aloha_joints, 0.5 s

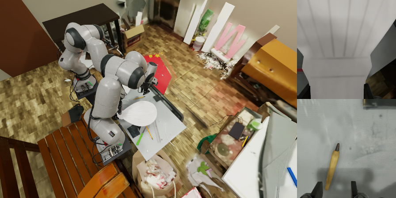R joints 18 31 12 -122 4 137 26, 412 -61 106, -30 1 -95, -3 -100 0, 42. L joints -40 35 -32 -135 78 156 -112, 97 -130 66, 15 -9 -99, -50 -87 0, 69. Camera 103 -657 1131, 27 42 -86, 85 -53 0
[-0.698, 0.612, -0.554, -2.364, 1.363, 2.727, -1.948, 0.78, 0.313, 0.533, 0.208, -2.132, 0.075, 2.387, 0.459, 0.47]

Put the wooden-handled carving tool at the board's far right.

[-0.697, 0.612, -0.556, -2.365, 1.363, 2.727, -1.948, 0.33, 0.326, 0.605, 0.208, -2.169, 0.123, 2.541, 0.586, 0.47]
